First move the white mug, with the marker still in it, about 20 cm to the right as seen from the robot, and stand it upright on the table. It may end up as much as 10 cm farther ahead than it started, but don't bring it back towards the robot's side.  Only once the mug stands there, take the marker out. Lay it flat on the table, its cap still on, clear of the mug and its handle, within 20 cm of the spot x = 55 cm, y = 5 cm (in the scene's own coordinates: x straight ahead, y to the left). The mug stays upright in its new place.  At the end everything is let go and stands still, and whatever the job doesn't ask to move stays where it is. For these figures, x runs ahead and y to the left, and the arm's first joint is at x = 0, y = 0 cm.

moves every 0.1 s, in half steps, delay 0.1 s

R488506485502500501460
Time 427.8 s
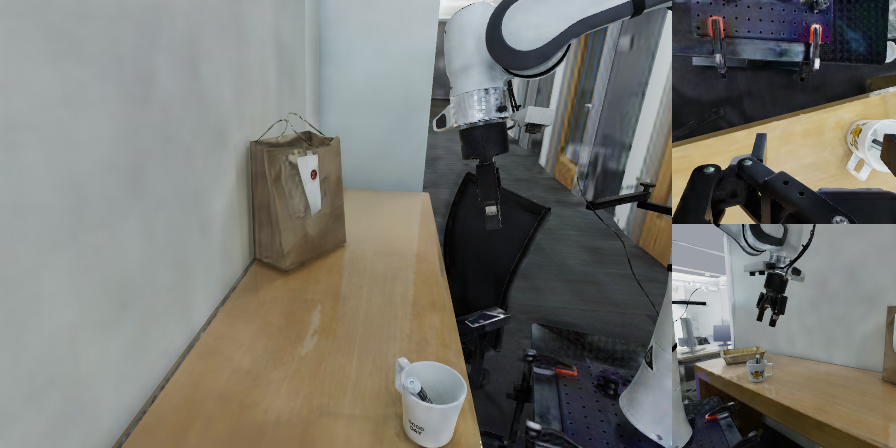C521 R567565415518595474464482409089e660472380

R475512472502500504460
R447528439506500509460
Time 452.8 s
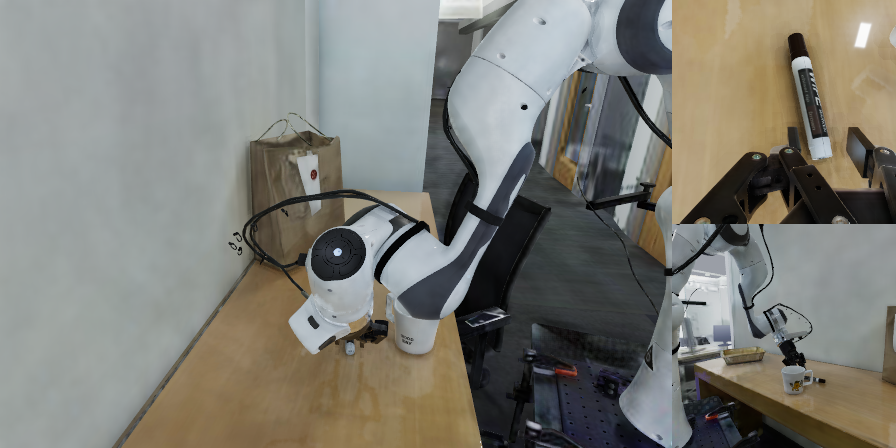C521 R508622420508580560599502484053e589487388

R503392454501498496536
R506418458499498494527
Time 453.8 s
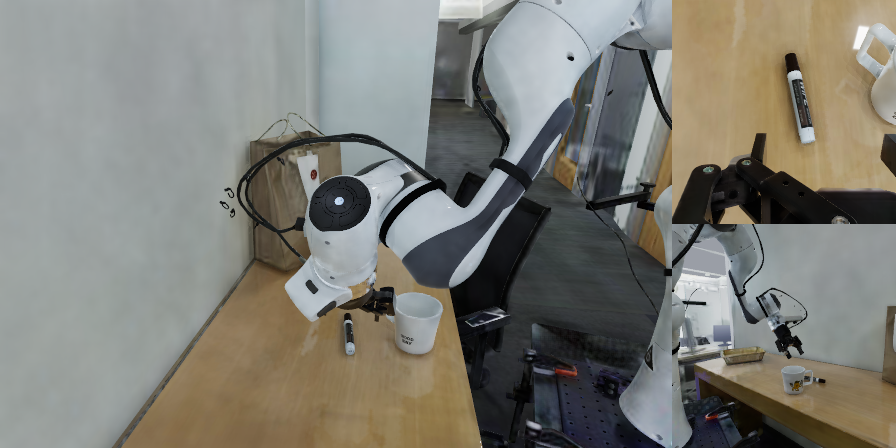C521 R509606414508580560599501485089e598481386

R499498494
R497498498
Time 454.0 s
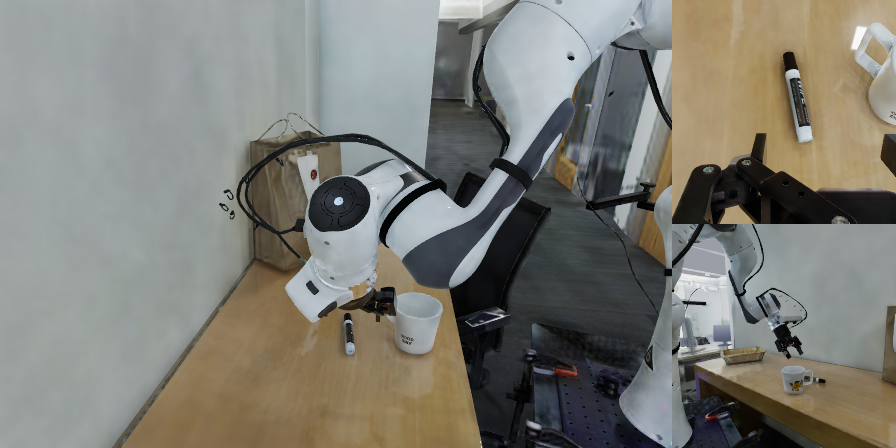C521 R509606413509580560599500485089e598481386

R496498499
R494498501
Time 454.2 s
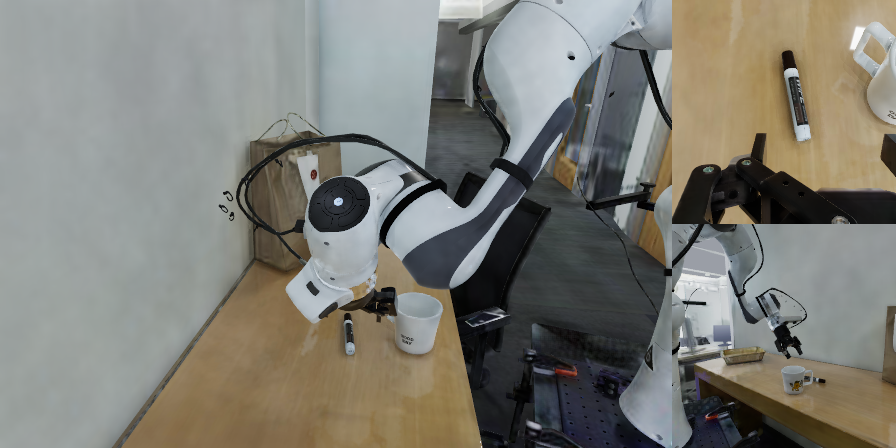C521 R509606413509580560599500485089e598481386

R494498501
hold
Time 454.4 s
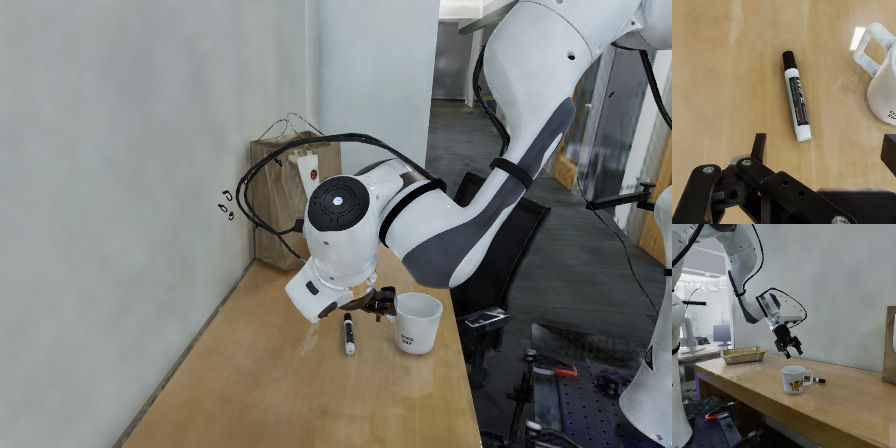C521 R509606413509580560599500485089e598481386

hold
hold
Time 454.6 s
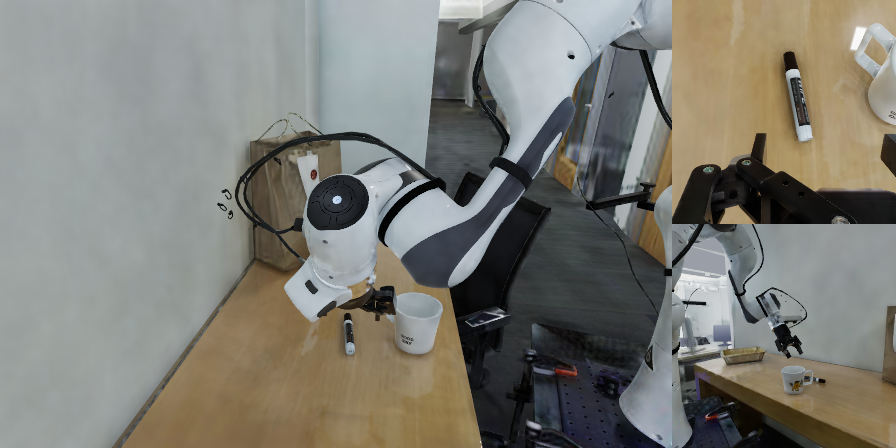C521 R508606413509580560599500485089e598481386

hold
hold
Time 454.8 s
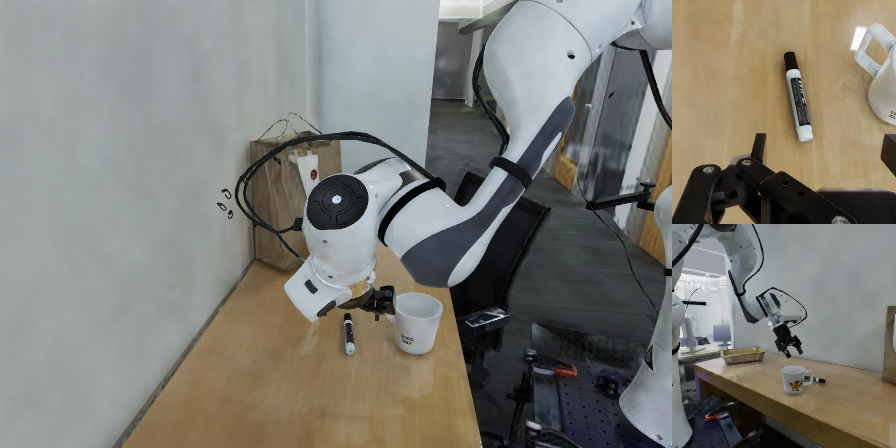C521 R508606413509580560599500485089e598481386

hold
hold
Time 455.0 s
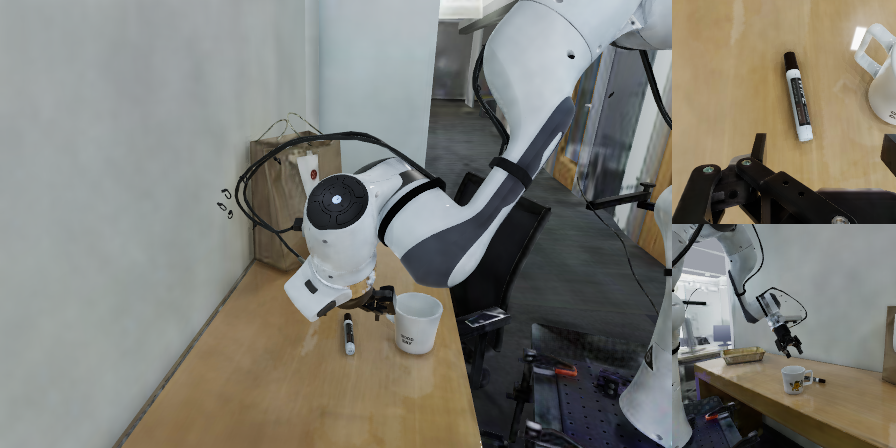C521 R508606413509580560599500485089e598481386

hold
hold
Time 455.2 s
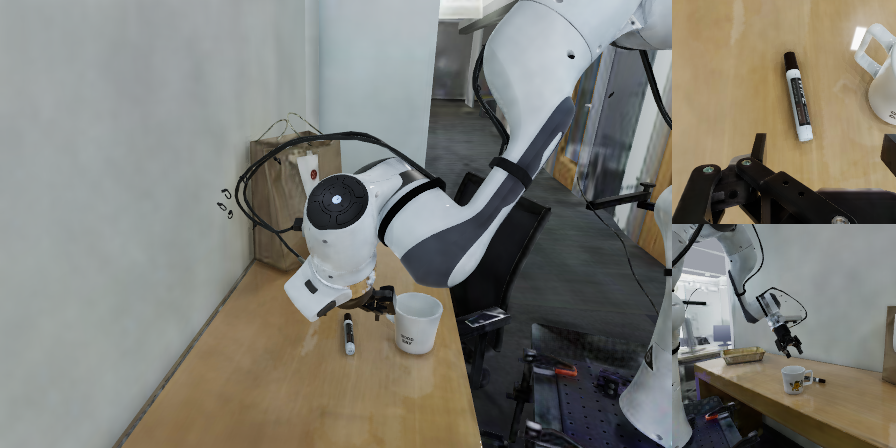C521 R508606413509580560599500485089e598481386

hold
hold
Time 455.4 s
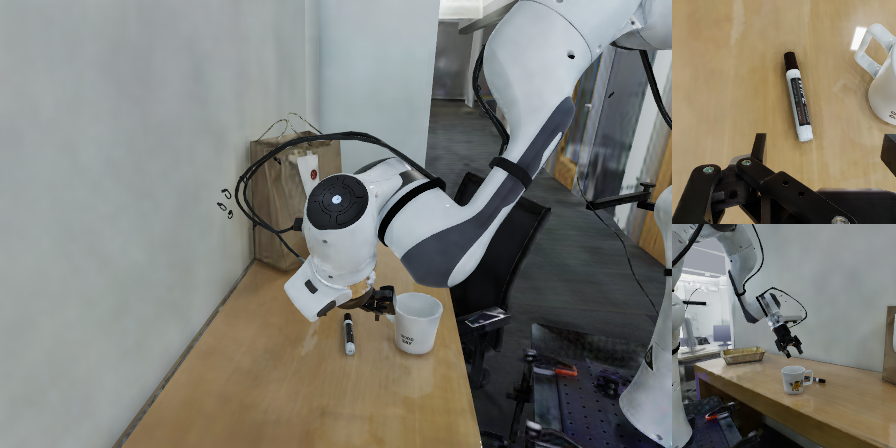C521 R508606413509580560599500485089e598481386

hold
hold
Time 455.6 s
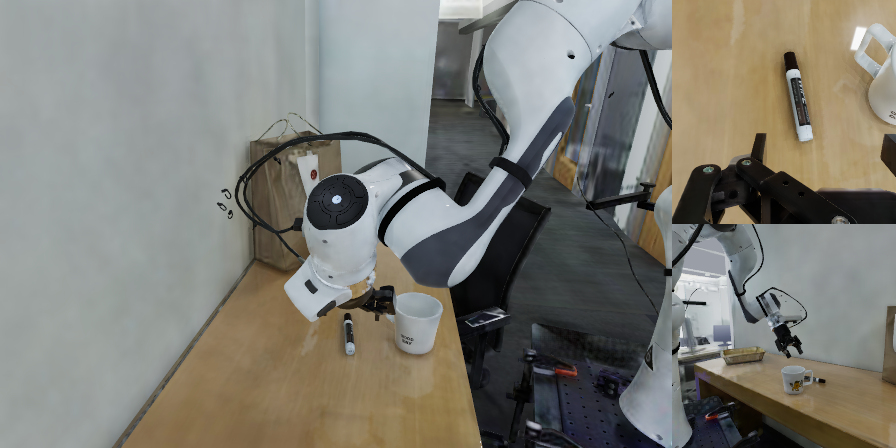C521 R508606413509580560599500485089e598481386

hold
hold
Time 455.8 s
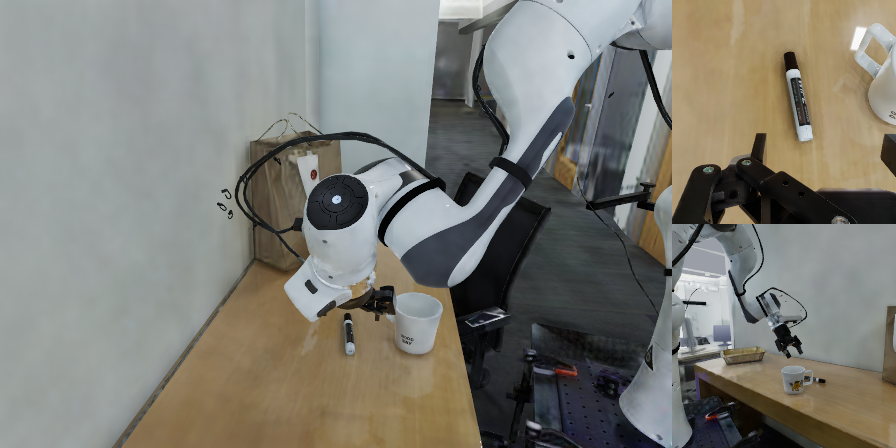C521 R508606413509580560599500485089e598481386

done
